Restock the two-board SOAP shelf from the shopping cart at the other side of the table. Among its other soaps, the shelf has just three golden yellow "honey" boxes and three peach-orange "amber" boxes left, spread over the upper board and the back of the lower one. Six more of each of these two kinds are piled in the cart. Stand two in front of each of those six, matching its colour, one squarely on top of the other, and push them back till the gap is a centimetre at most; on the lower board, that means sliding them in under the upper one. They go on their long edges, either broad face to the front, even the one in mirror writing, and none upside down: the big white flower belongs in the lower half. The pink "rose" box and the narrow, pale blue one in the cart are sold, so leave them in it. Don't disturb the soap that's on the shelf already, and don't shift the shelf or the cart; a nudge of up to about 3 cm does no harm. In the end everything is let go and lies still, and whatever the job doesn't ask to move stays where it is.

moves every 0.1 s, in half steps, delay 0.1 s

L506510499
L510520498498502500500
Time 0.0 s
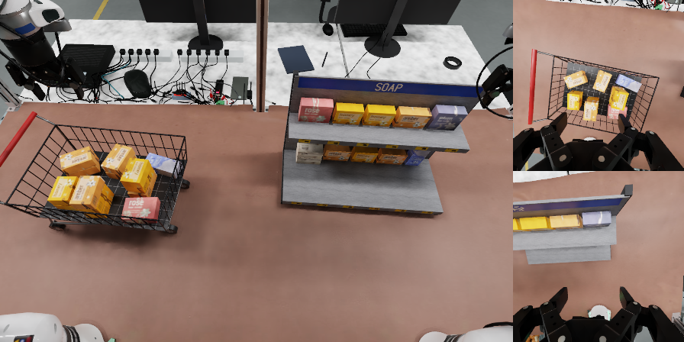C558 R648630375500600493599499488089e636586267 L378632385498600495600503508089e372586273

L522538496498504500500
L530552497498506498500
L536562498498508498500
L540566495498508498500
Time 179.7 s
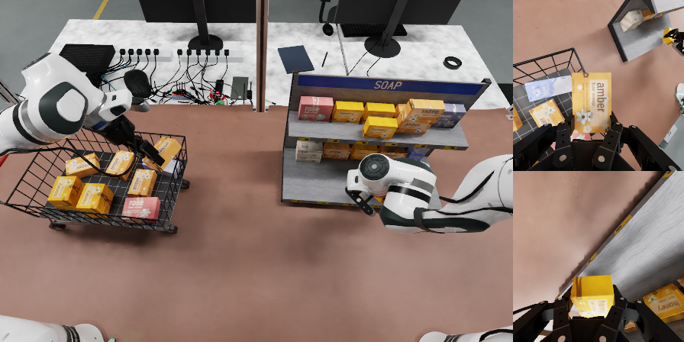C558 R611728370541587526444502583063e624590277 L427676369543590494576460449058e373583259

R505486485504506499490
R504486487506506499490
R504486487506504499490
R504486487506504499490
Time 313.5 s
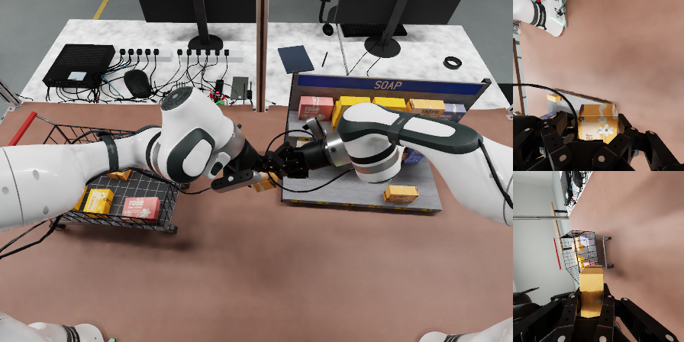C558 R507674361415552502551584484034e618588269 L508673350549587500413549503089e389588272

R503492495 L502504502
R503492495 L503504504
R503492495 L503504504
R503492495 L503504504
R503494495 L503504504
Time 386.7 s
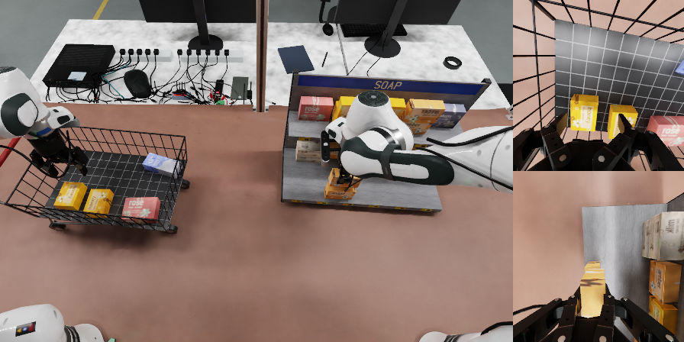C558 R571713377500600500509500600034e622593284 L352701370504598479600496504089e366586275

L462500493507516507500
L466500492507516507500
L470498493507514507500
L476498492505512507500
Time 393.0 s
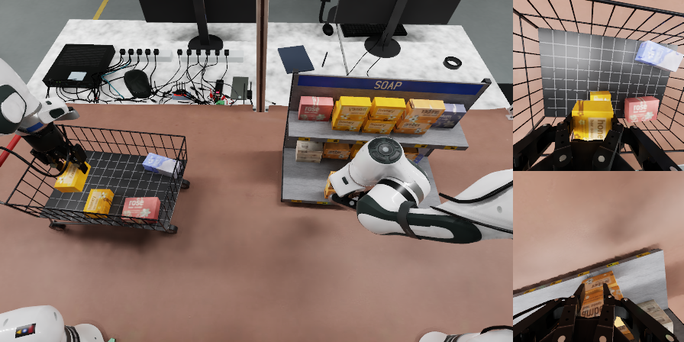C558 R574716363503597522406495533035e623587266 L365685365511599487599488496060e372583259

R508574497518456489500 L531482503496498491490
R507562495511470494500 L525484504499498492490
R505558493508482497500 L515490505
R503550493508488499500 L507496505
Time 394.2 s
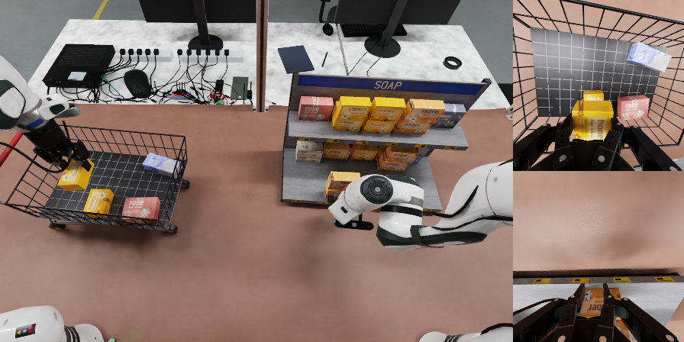C558 R576733364504594535400501509035e623591279 L369682365515598487599484497060e372583259

R492526491
R492522491
R492516491
R492512491
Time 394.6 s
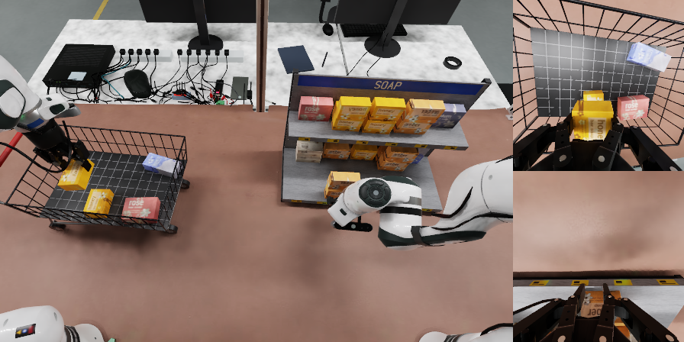C558 R576735364505593536400502509035e623592281 L369682365515598487599484497060e372583259

R492508489
R494508489
R494508489
R494508489
R494508489
R494508489
R494508489
R496508489
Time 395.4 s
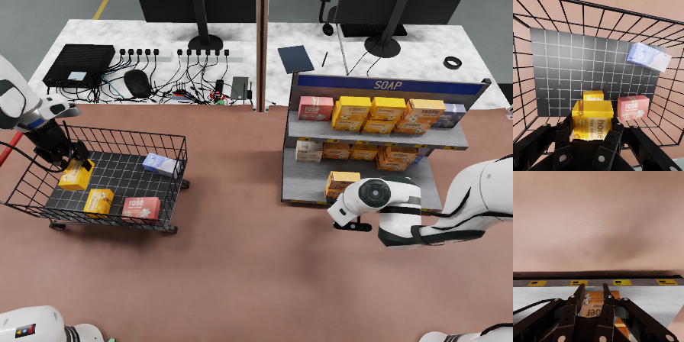C558 R575735364504593536400501508035e623592281 L369683366516598486599484497060e372583260

R498508488
R501504492
R503502493
R503498495
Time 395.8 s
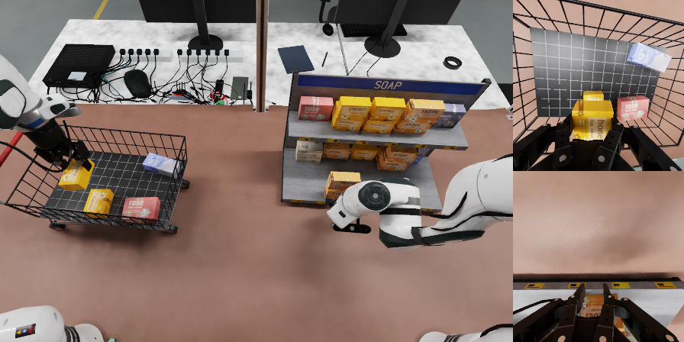C558 R574737363503593537400500508035e622592282 L369683366516598486599484498060e372583260

R503498495
R503498495
R503498495
R503498495
R503498495
R503498495
R503498495
R503498495
R504496497
R504496497
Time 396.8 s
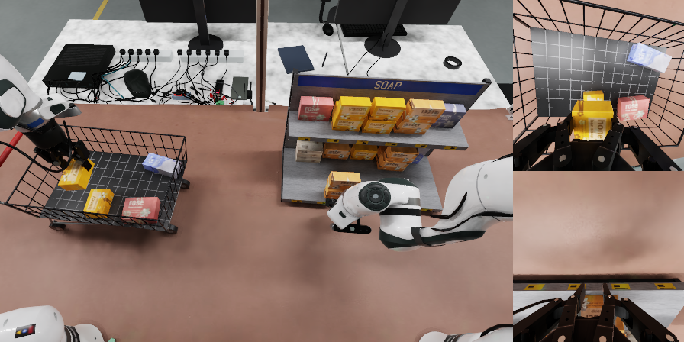C558 R574737363503593536400500507035e622592282 L369683366516598486599484498060e372583260

R502496500
R502496500
R504496511 L512498498500500498490
R506496521 L526494497499500494490
R508496533 L548490497500500490490
R506498546 L566484496502500487490
R503500552502498500500 L579482496504500487490
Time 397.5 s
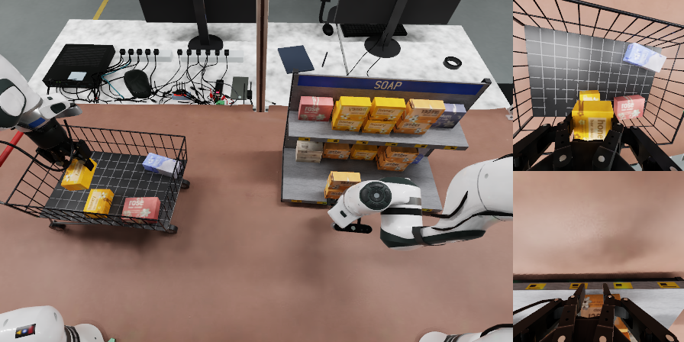C558 R576737364503593537400500508035e622592282 L372682366519597486598480499060e372583260

R501504553 L584480493503500485490
R500510559502498500500 L586478491503500485490
R500512565504498499500 L583478487504498487490
R501512573 L583478487506498487490
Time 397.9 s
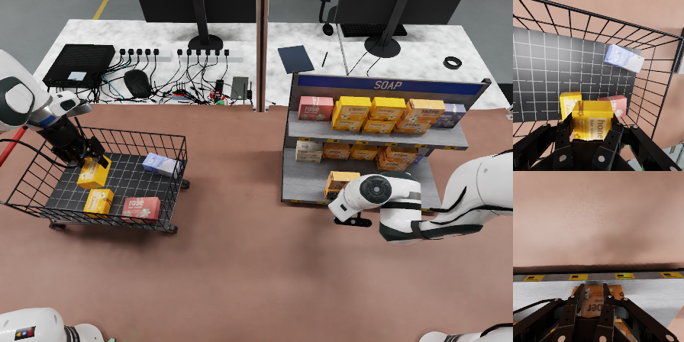C558 R576736370504592538400500509035e623593284 L384680366528595486596471499060e373583260

R500512581506498499500 L583480485506498487490
R499510586506498501500 L582484483506498487490
R500510587506498501500 L582488481506496487490
R499510586506500501500 L582494479506496487490
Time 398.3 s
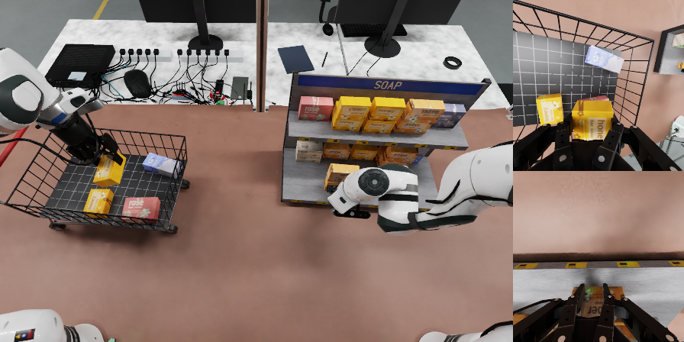C558 R577737378504591541400500508035e622596289 L397677366536592488593463499060e373583259

R497510586508500501500 L580498479506496487490
R497510586508498499500 L578500482506496489490
R497510586508500501500 L579502486508494488490
R497510586506500501500 L579504486508494488490
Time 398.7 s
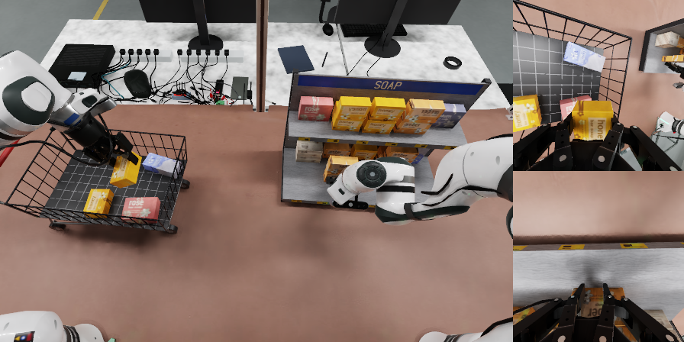C558 R578738388504590544400501508035e622600294 L410676365545588487589455499060e374583258

R497510586506500501500 L577506486508494488490
R496508580506498499500 L576506484508494488490
R497506574506498499500 L575506486508492488490
R497506564 L575506486508492488490
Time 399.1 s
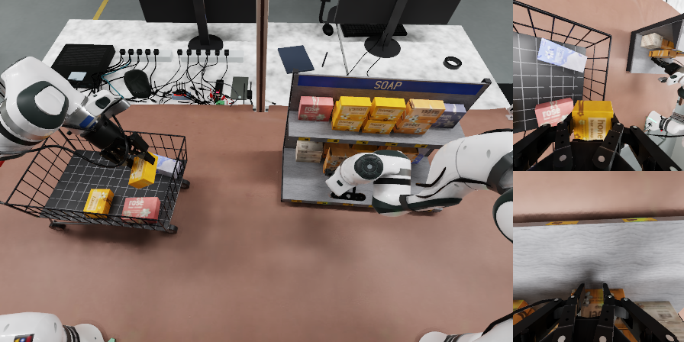C558 R579739397504589546400500509035e622603299 L422675364552584488585447499060e375583258

R498504555 L575506486508492488490
R499502549 L575506486508494488490
R498500545 L573506487508494488460
R499500541 L573508489508494488460
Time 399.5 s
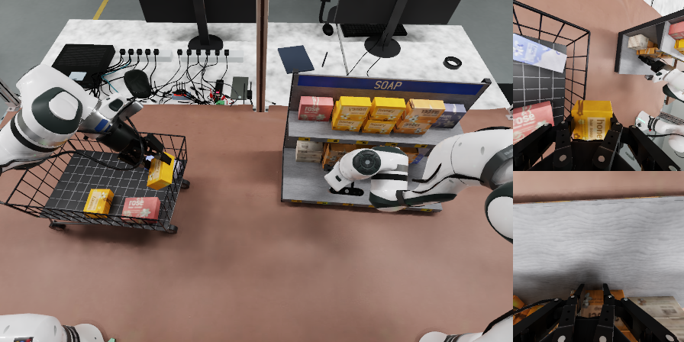C558 R578739402504588547400500509035e622606302 L435674364560580490580440500058e376583257

R501500538 L574510491508494488460
R502502532 L574512491508494488490
R501502526 L574514493508496486490
R500502522 L572516495508496486490
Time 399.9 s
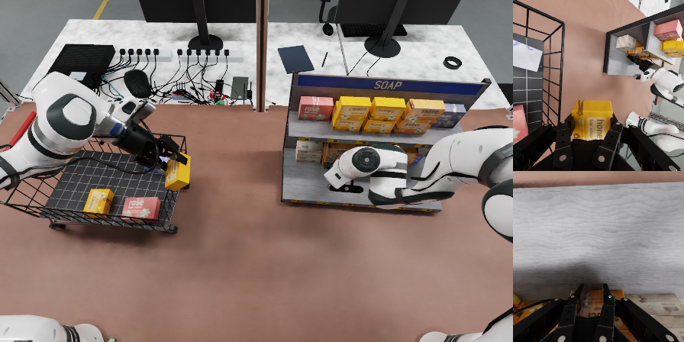C558 R578739405504588548400500508035e622607303 L447673362566574492575434502058e377583257

R500500520 L573518497508496486490
R499496508 L573520499508498486490
R499494492 L575522501508498486490
R494486469 L575522501510498486490
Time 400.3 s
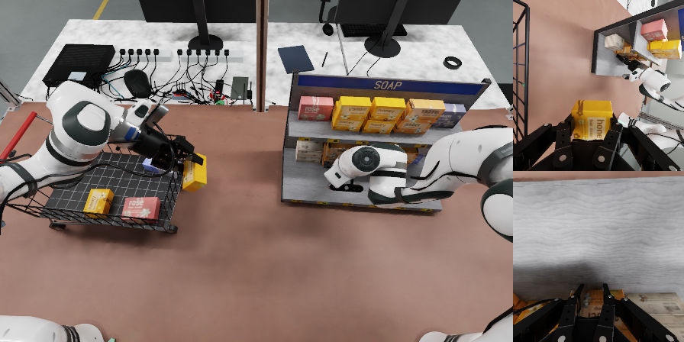C558 R578739406504588548400500508035e622607303 L459672361573568494569427502058e378584258

R491476449 L576522503510498486490
R478458435496498503500 L576520503508498488490
R470442424495498505500 L576518503508498488490
R462422426493498507533 L574516507508498488490
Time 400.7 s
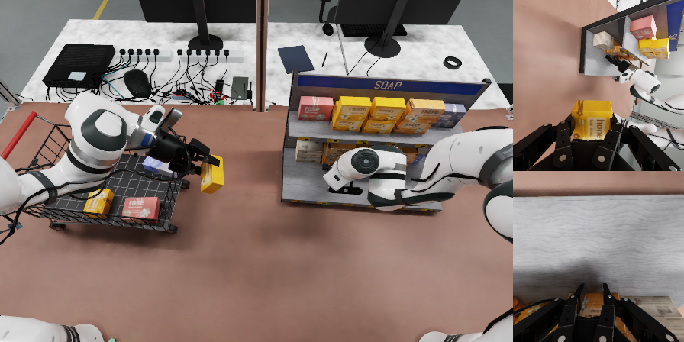C558 R576738402502588547400499506035e622605301 L471672360578562495562422502058e379584261

R459412430489496508533 L573514509508496488490
R469422443491494506531 L557514512508498490490
R474426446491494506518 L555514510508498490490
R474430444489494506505 L555514510508498490490
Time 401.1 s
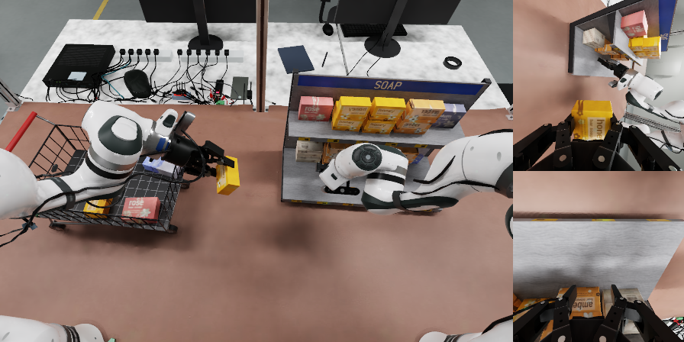C558 R567728395496590544400493503065e622600294 L482672359583556496556417502058e380584264

R479440449489496504500 L547514512509496492490
R474434448488496502500 L545516510507496495490
R472430444489494504500 L542516509507498495490
R477438449490494502500 L534516510508498497490
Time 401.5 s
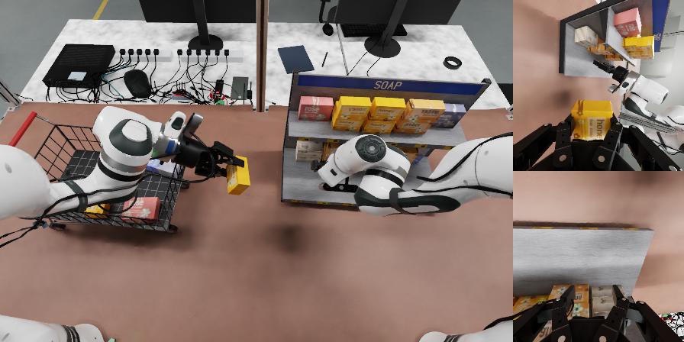C558 R560720390490591539401488501068e624596289 L489671359586552497552414502058e381585267

R476436447490494502500 L528516511508498497490
R474434446489494504500 L522516510508496499490
R477442449491494504500 L518516509508496499490
R474436448491494504500 L512516508508498501490
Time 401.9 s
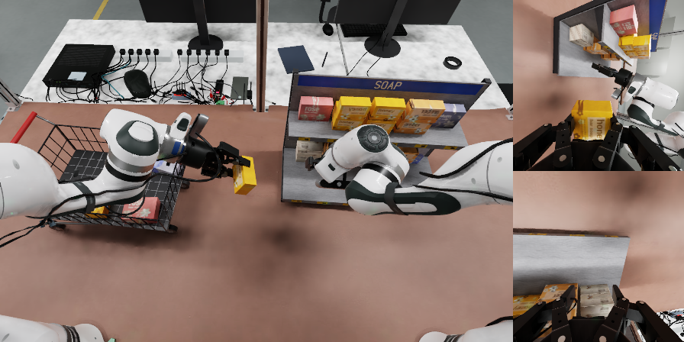C558 R552711385484592535401484498068e624593283 L492671359587549497549413502058e382586269

R472434446489494504500 L508516509507498503490
R477442449490494502500 L504516509507498503490
R473436450490494502500 L504518509507498503490
R467432451491494504500 L503518508507498503490
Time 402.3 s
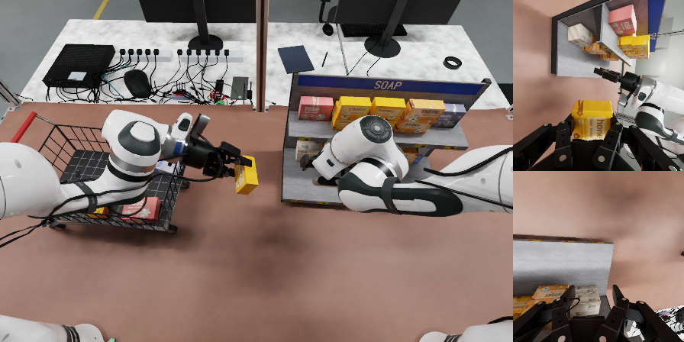C558 R546703380479593530402479496068e623590277 L493671359587548497549413502058e382586269

R470438457491494504500 L503518508507498503490
R466432457491492506500 L503518508507498503490
R461430454489492506500 L503516508507498503490
R466438459489492506500 L503516508507498503490
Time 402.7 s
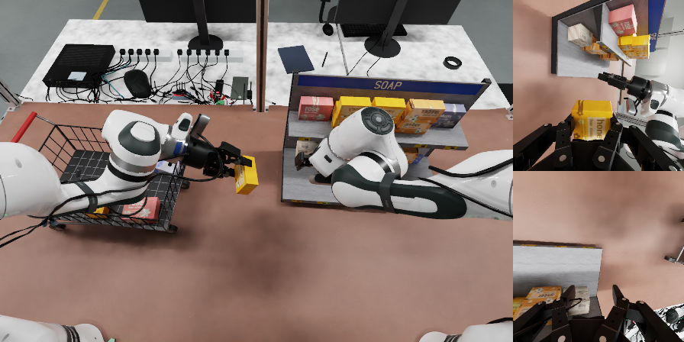C558 R540694375475593526403476494068e622588271 L493671359587549497549413502058e382586269

R462434456489492508500 L503514506507498503490
R457430453489492508500 L503512506507498503490
R462438456491492508500 L503510506505498503490
R455432453489492508500 L503510504
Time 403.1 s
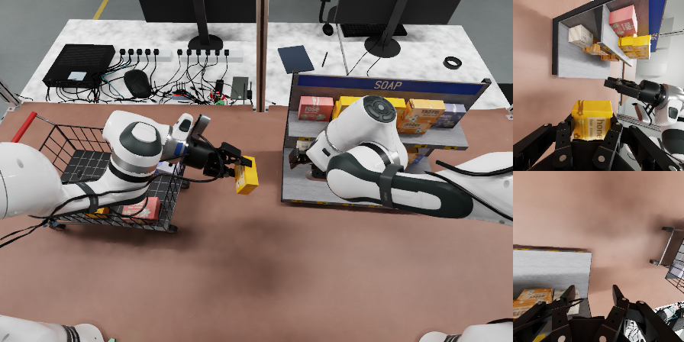C558 R534686371470593521405471492068e621587267 L493672360587549498549413501058e382586270

R450428450490490510500 L501510504
R455436453490490510500 L501512504
R452432450490490510500 L501512504
R450428448490490510500 L501512504
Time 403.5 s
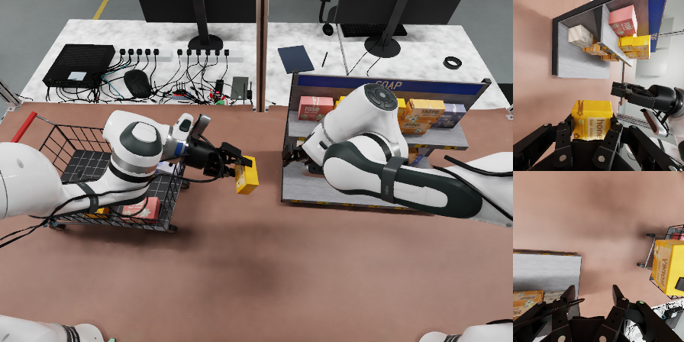C558 R527677367465592516406466490068e620587264 L494672360587549498549413501058e382586270

R455436451490492510500 L501510504
R450432448490490512500 L501510504
R448428446488490512500 L500510502
R452436450490490510500 L500508502
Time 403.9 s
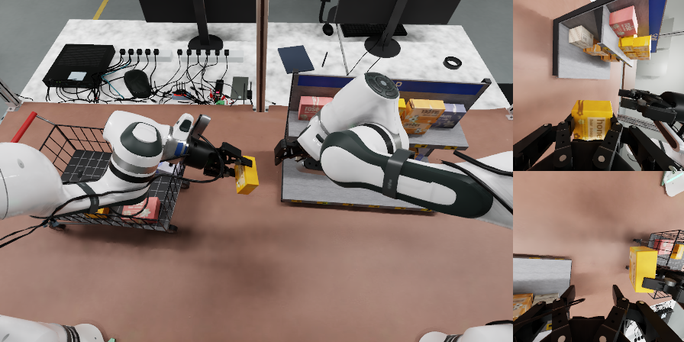C558 R520669362460591512409461489068e620586262 L494672360587549498549413501058e383586270

R448434448490490512500 L500508502
R446436449490490512500 L500508502
R455446453490490510500 L500508502
R455456455492490510500 L500508502
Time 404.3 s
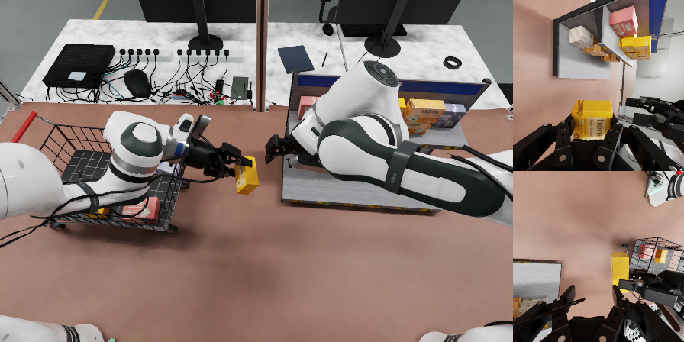C558 R513661358455589508411457487068e620586261 L494672360587550498550413501058e383586270

R456468459492492510500 L502506500
R454476462491492508500 L500504500
R463482466491492508500
R464490472489494508500
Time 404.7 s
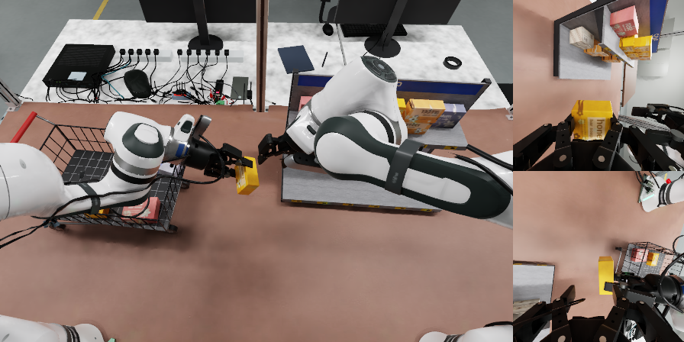C558 R508657354453588506412454485068e619586261 L494673360586550499550414500058e383586270

R465496476489496506500
R464502478489496506500
R462504479489496506500
R467502484491496506500
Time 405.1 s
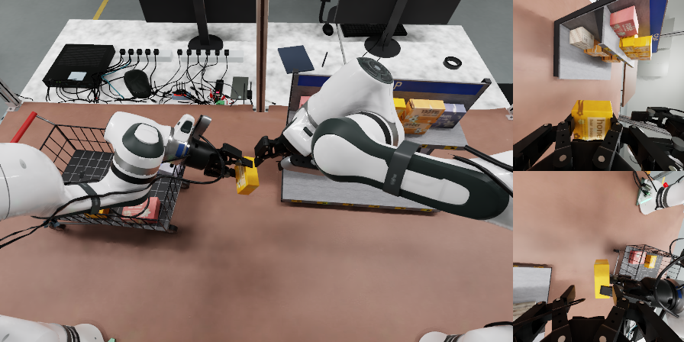C558 R506657352452588504413454485068e619586262 L494673360586550499550414500058e383586270

R469502487493498505500
R470504489493498505500
R472502491495498505500
R474500491495498505500
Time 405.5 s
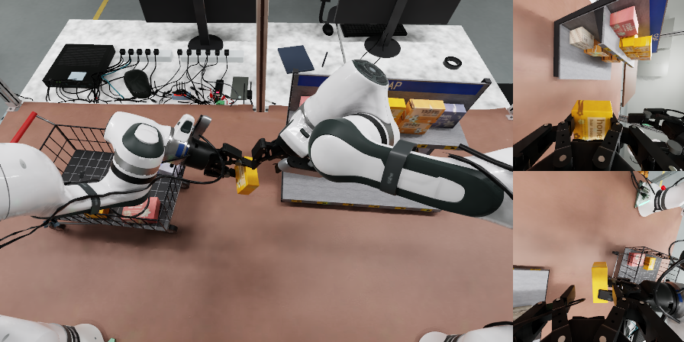C558 R504659352452588502413453485068e619587263 L494673360586550499550414500058e383586270

R476496492497500505500
R478494492
R480494491
R482494491
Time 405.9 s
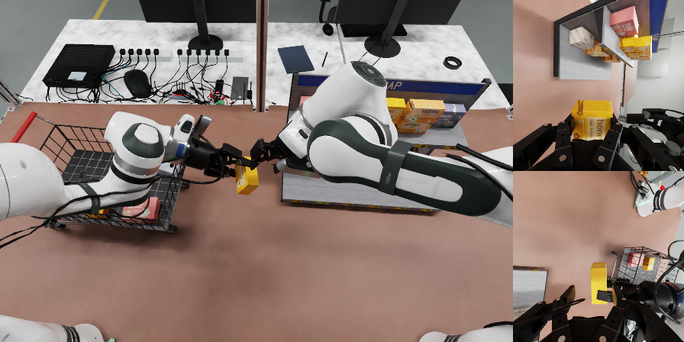C558 R504659352451587502414452485068e619587264 L494673360586550499550414500058e383586270

R482496491
R482496491
R482496491
R482496491
R482496491
R484496493
R489496496
R494496499
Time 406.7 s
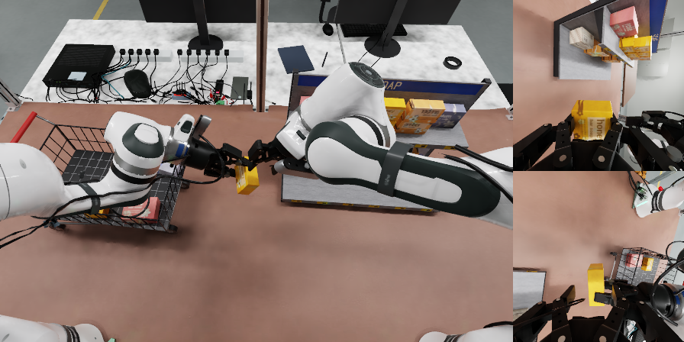C558 R502659350451587501414451485068e619587264 L494673360587550499550413500058e383586270

R496498501
R496498501
R496498499
R496498499
R498498498
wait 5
R491508497
R487518498
R479536498500498500500
R475550496
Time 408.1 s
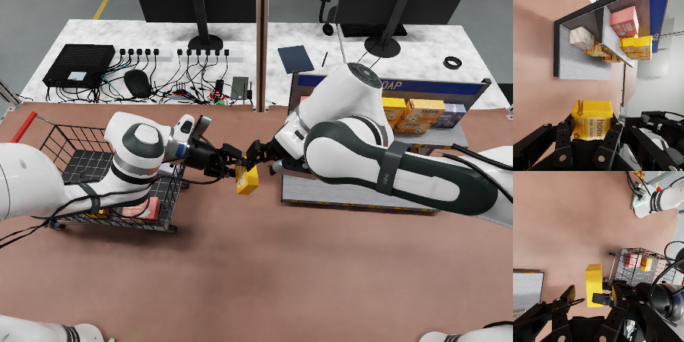C558 R500660350450586501414450485068e618587266 L494673360586550499550414500058e383586270

R475560498
R478564502
R482558503503498495500
R484552503503498495500
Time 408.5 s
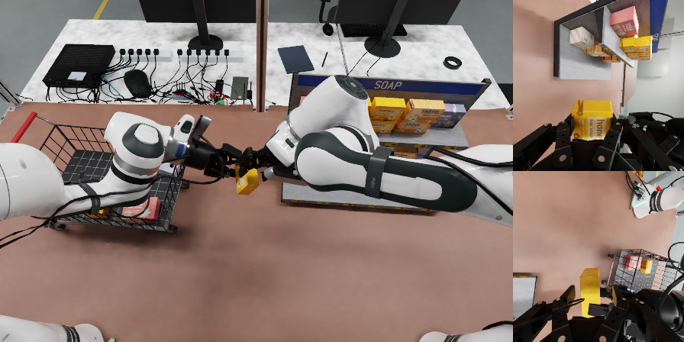C558 R496666350449586499415449485068e618589271 L494673360586550499550414500058e383586270

R491540504505498495500
R494532503505500495500
R499522504505500495460
R503516504505500495460
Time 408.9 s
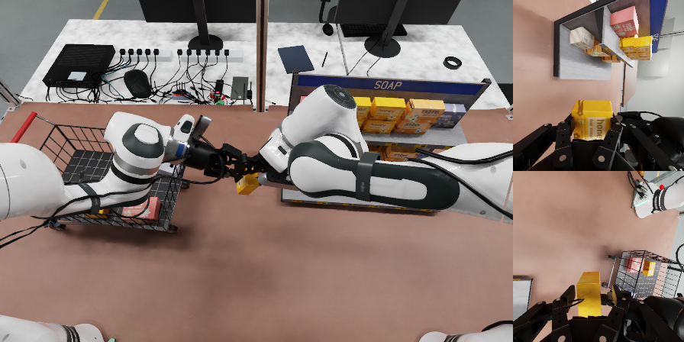C558 R493672349449586498415449485067e617591275 L494673360586550499550414500058e383586270

R507510505505500495460
R511504506505500495460
R502498500504500497465 L507498495
R502498500506500497466e506500501 L507498495
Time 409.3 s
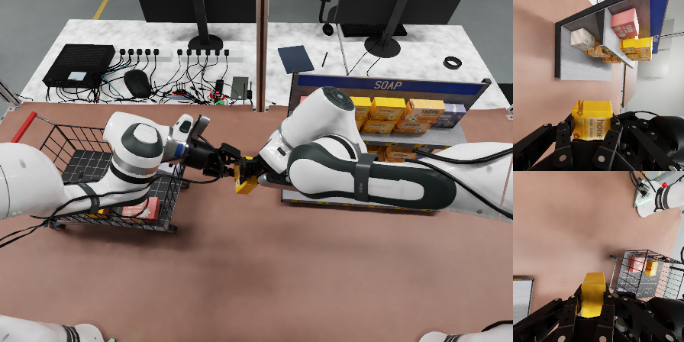C558 R493674350450586499415450485034e617591276 L493674361586550500550414500058e383586270

R502498500506500497466 L507498495
L507498495
L503496493500500498532
L501496494500500498532
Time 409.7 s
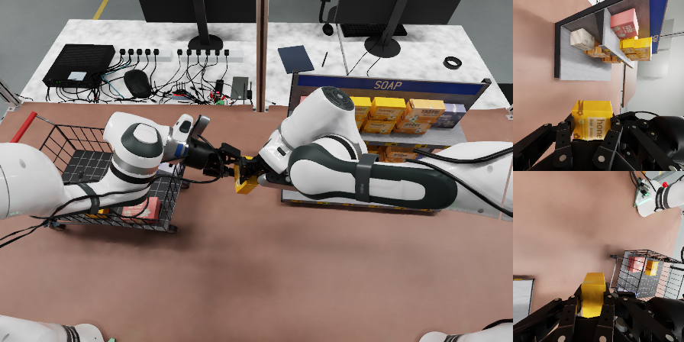C558 R493673350450587499414450485034e617591277 L493674361587550500550413500058e383586270

L501496494500500500532
R504502499 L501498494500502500521
R511504504 L499498494500502500508
R513506506 L497498494
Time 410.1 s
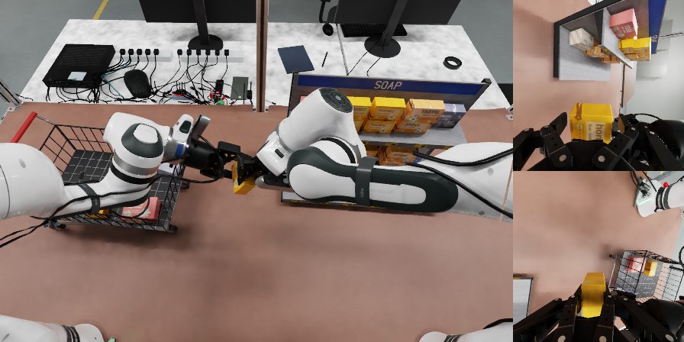C558 R492673349450587500415451484034e617591277 L493673361587550500550413500089e383586270

R523510506 L487492496
R534516506 L477486496
R552526507497508496490 L457476496
R567530508495512495490 L436468495
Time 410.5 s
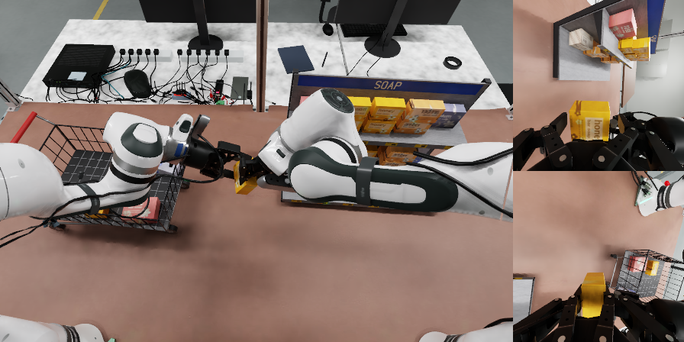C558 R494674350450587500414451485034e618591277 L493672361587549500549413499089e382586269

R579530510491522494490 L416474495497502507500
R587526511488530492490 L405482491498502513500
R593522510488536490490 L400498488495502519500
R595520509488538488490 L400510486494502523500
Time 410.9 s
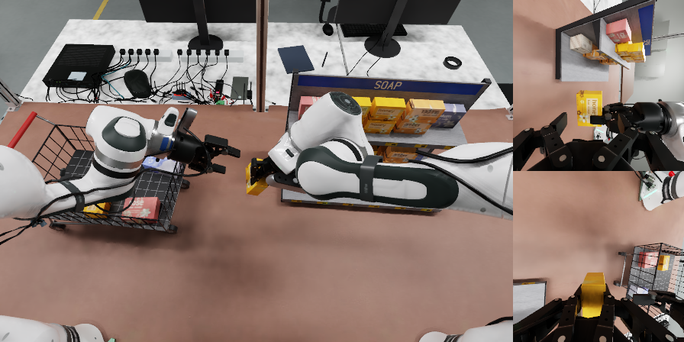C558 R502680353453588500412453496034e619591276 L484668362587549501549413498089e380585265

R597518509488538488490 L402518485492502526500
R597518509487540486490 L402522487491502528500
R599518507485540486490 L402522487491502528500
R599518507485540486490 L401522490491502528500
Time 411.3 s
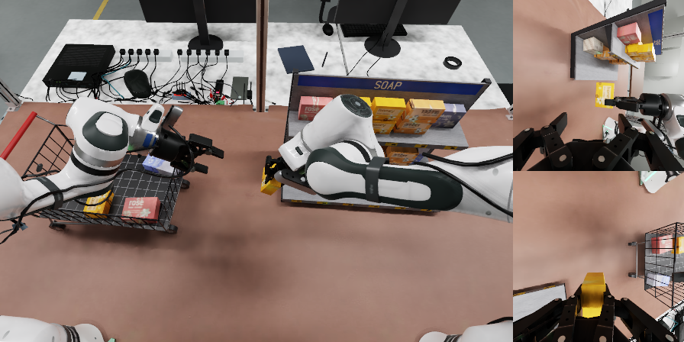C558 R512685356458591502411458515034e620589273 L472669362582558499558418499089e379584260

R601518506485538486490 L401522490492502526500
R601518506485538486490 L399522490492502526500
R601518506485538486490 L398522488491502528500
R599518507485538486490 L398520488491502528500
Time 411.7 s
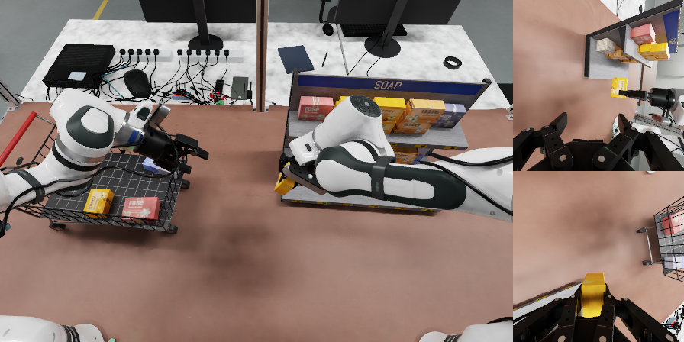C558 R523690359463593503413464535034e621589272 L461671362575566498566425499089e378584257

R599518507485538486490 L401518490491500528500
R601518506487538486490 L401518490493500528500
R601518508487538484490 L399520490493500528500
R603518508489538484490 L399520490491500530500
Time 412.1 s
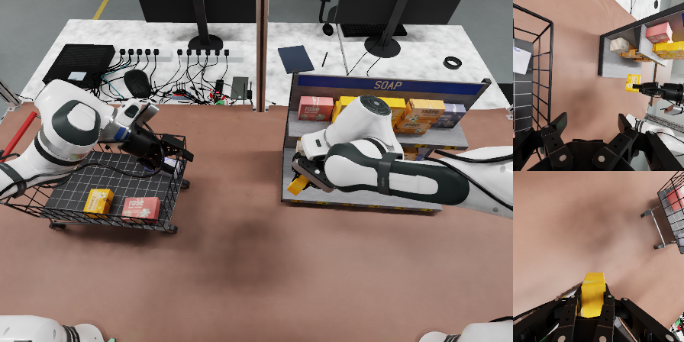C558 R534695361467594501420471553034e622588272 L449673363568573496573432499089e377583256

R603518508489538484490 L397520490491500530500
R603518508491538483490 L397518490491500530500
R603518508491538483490 L399516492493500528500
R603518506491538483490 L399514494493500528500
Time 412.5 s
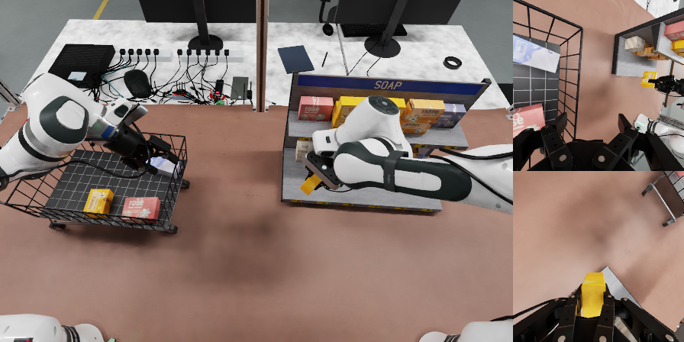C558 R545700365472596501431479569034e623588272 L437676362559580494580440499089e376583254

R601518506493538483490 L398514496493498528500
R601518506493538483490 L398512496491498528500
R601518506493538485490 L398512496491498530500
R599518507493538485490 L398510498491500530500
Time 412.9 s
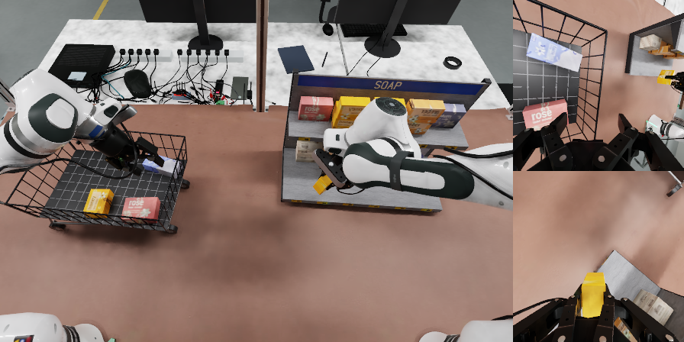C558 R556704367478598502444486582034e625588273 L425678362551586492586449500089e376583254

R599518507495540485490 L398510498491500530500
R597520507495540485490 L398510500493500528500
R595520507495540485490 L398514500493498528500
R593522510496538487490 L396516500491498530500
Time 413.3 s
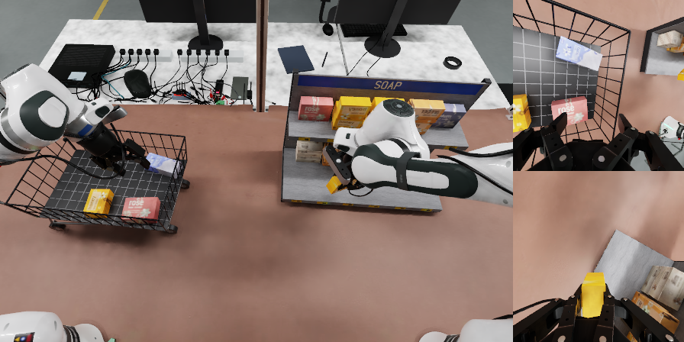C558 R568708370485599503461492592034e626588274 L413680362541591491591459499089e376583254

R592524512496538487490 L398522500491498530500
R592526512494538489490 L401524502491498530500
R588530515494540489490 L403530503491498528500
R588532515494540489490 L403536503491498528500
